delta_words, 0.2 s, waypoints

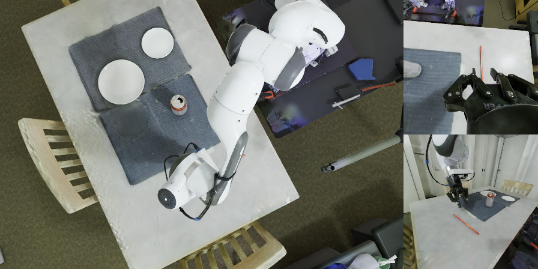R 60 1297 43, 45 84 29, 55 -1 -84, 48. Camera 1410, 1 99 13, 100 -1 0

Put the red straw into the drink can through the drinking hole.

R right 2 down 17 near 14 tipaway 2 cw 1 tipright 2 close 1
